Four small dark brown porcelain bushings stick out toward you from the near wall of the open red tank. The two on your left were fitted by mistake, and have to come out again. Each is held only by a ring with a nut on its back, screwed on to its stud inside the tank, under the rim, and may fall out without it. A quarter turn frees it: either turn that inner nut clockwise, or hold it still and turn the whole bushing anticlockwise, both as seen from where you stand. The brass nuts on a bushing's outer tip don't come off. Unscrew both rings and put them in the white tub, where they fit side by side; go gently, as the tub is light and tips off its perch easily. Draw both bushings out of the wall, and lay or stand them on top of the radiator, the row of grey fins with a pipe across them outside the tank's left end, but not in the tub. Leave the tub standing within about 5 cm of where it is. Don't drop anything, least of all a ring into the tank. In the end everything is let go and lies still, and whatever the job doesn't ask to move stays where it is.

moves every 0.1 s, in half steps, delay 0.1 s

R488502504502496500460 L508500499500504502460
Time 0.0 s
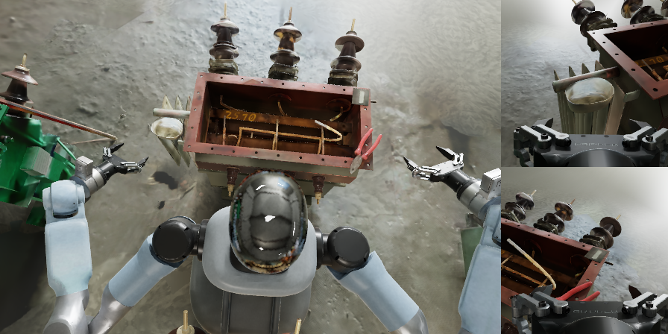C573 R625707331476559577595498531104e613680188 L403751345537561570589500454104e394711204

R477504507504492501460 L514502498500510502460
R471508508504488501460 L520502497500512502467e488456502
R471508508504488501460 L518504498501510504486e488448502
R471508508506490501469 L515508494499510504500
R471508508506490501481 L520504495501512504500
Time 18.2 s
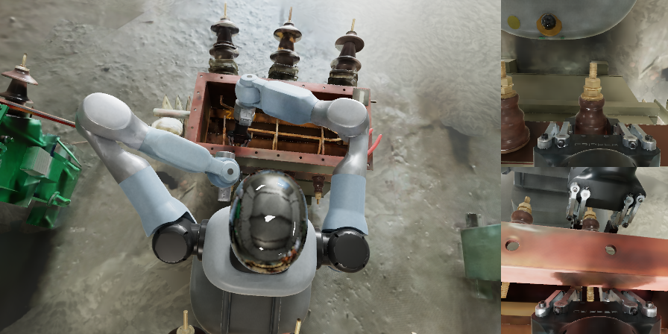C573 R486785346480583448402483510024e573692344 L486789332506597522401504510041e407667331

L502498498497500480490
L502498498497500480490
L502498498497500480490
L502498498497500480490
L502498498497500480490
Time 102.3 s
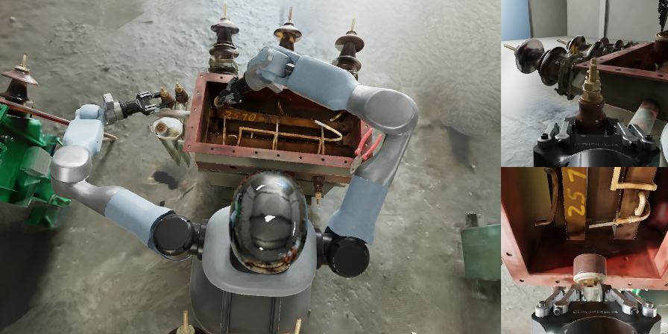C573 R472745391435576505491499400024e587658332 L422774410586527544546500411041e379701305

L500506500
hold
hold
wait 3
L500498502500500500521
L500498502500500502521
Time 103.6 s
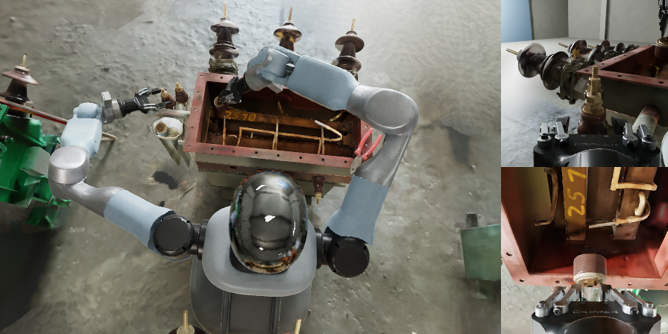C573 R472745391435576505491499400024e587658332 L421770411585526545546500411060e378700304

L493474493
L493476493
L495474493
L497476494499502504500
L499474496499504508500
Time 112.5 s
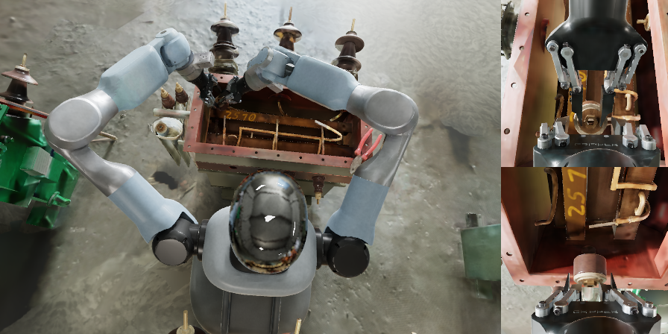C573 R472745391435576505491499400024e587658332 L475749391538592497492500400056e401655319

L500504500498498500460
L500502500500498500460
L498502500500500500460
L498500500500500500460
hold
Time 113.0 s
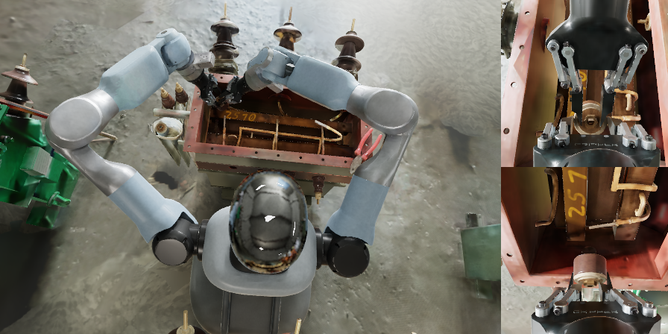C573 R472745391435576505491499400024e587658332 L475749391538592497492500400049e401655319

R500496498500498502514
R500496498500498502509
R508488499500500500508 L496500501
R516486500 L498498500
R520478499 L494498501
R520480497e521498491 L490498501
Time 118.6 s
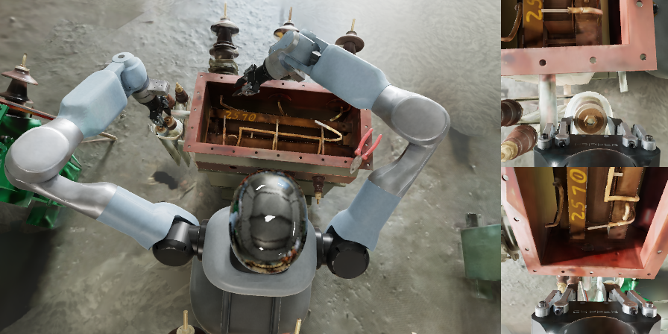C573 R486727390435576505491499400032e596648322 L426759375514599497485499401049e389649297

L502510500e506494503
L502508498
L502504500
hold
hold
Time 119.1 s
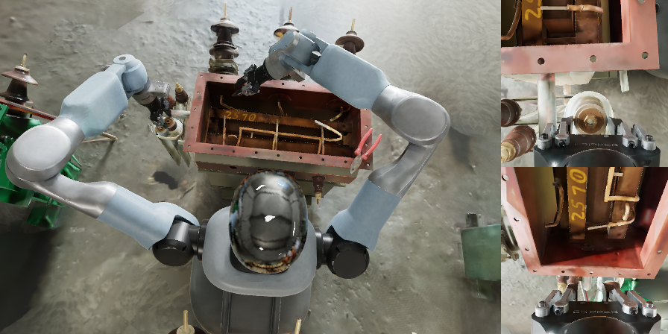C573 R486727390435576505491499400032e596648322 L426761375514599497485499401049e390649298

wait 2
L504510501501498504490
L506522501503498508490
L510526497501498508490
L507522495499500506490
L504520497
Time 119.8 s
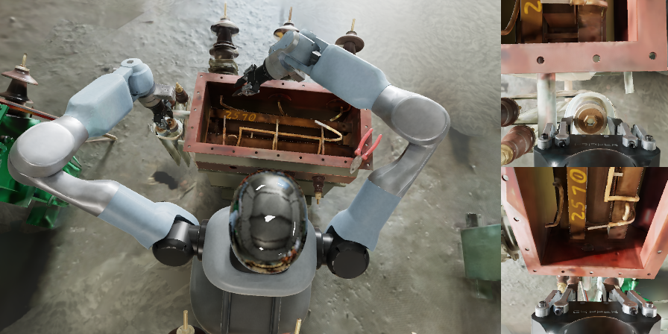C573 R486727390435576505491499400032e596648322 L426765375510599499487500401049e391649300

L502520500
L500518500
L502516500
L502514500
L500514500
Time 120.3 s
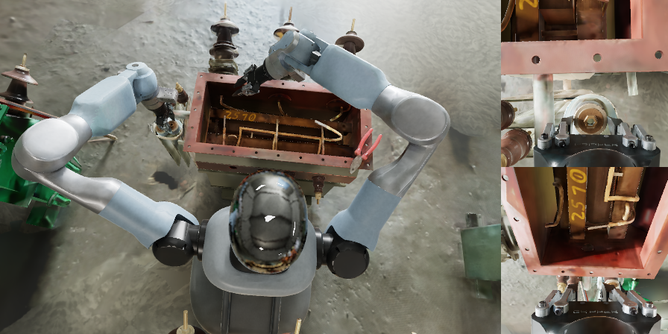C573 R486727390435576505491499400032e596648322 L427769375509600498487499401049e392650302

L500508500
L500508500
L500508500
L500510500
L502510500
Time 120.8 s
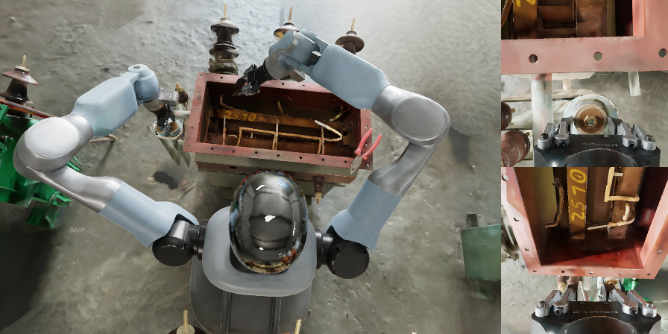C573 R486727390435576505491499400032e596648322 L427772375509600498486499401049e392650303

L500510500
L500510500
L500510500
L500506500
L500506500
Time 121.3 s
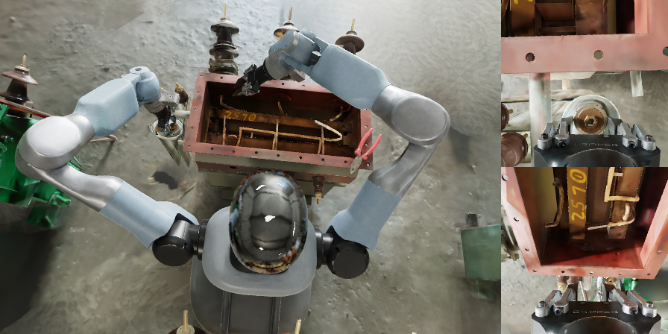C573 R486727390435576505491499400032e596648322 L427774375509600498486499401049e392651305

L500508500
L500510500
L502506500
L502504500
L500504502
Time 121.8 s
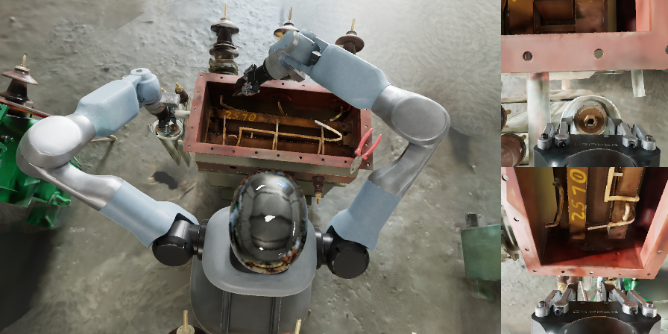C573 R486727390435576505491499400032e596648322 L427776375509600498486499401049e392652305

hold
Le494508497
Le493506495
hold
hold
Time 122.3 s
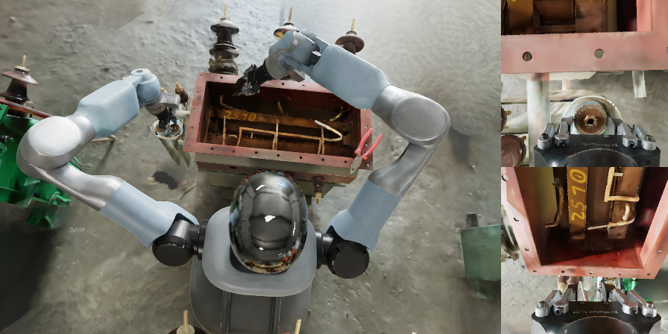C573 R486727390435576505491499400032e596648322 L427776375509600498486499401049e391653305

hold
L500500500500498500514
L500498500500498500506
L502494500
L500488498
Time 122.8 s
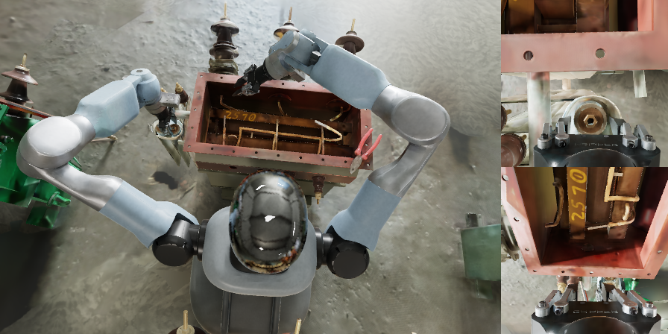C573 R486727390435576505491499400032e596648322 L427776375509600498487499401055e391653305

L500478500
L500470500
L502472500
L502474500
L502472500
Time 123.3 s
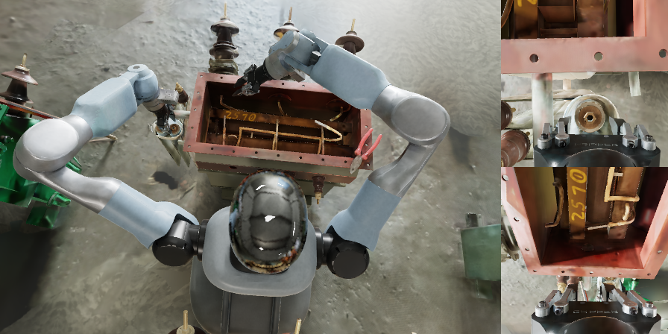C573 R486727390435576505491499400032e596648322 L427771375509600498487499401055e391651303

L500468500
L500468502
L500472502
L500472502
L500470502
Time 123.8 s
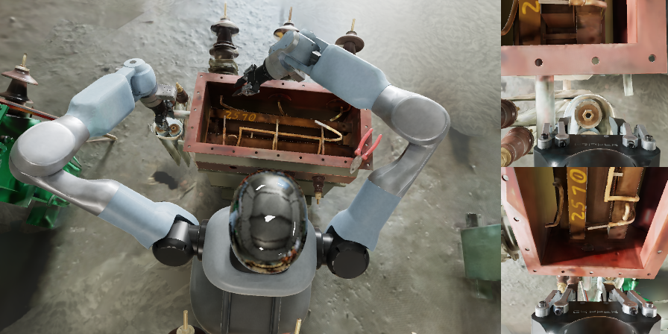C573 R486727390435576505491499400032e596648322 L427764375509600498487499401055e391649300

L498468502
L498466502
L500466502
L501468504
L501468504
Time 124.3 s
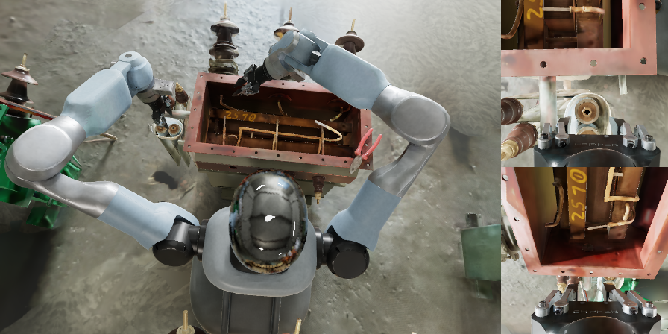C573 R486727390435576505491499400032e596648322 L427757375509600498487499401055e391647298

L501468504
L500466502
L500466502
L503466504
L503478504
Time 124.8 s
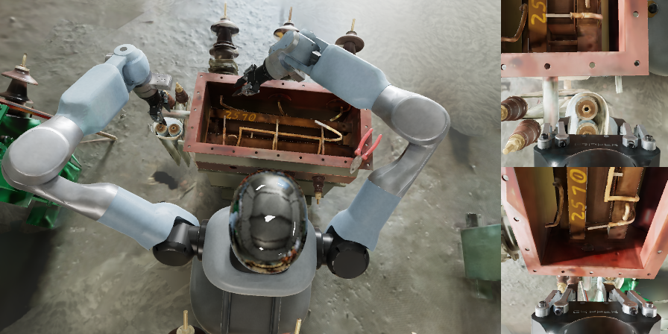C573 R486727390435576505491499400032e596648322 L427749375509600498487499401055e392645296

L500490502
hold
hold
hold
hold
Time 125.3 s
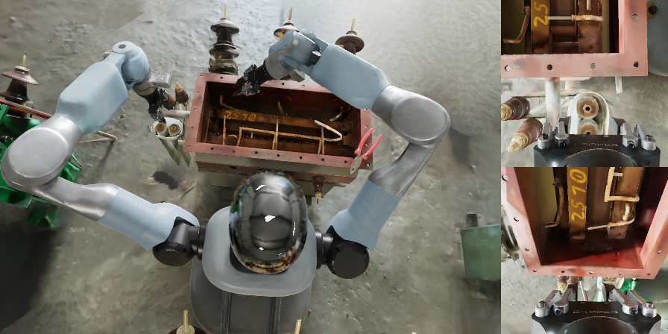C573 R486727390435576505491499400032e596648322 L427747375509600498487499401055e392644295

hold
hold
hold
hold
hold
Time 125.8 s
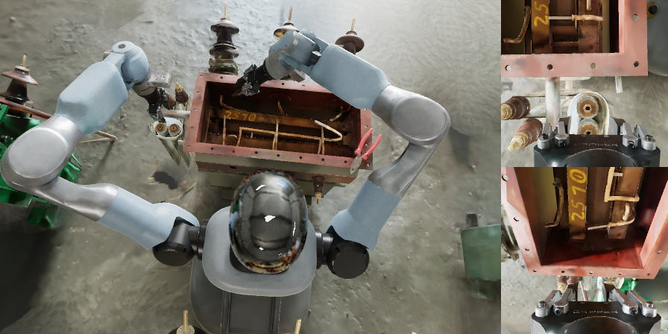C573 R486727390435576505491499400032e596648322 L427747375509600498487500401055e392644295

hold
hold
hold
hold
hold
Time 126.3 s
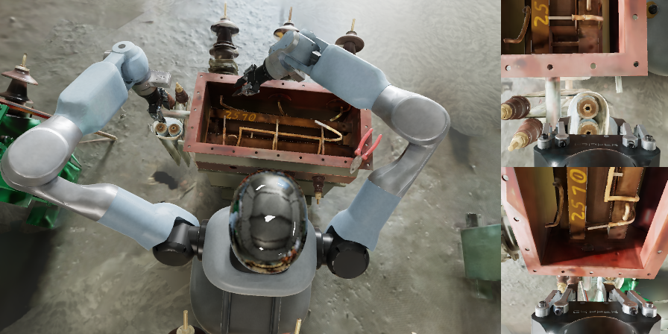C573 R486727390435576505491499400032e596648322 L427747375509600498487500401055e392644295

done
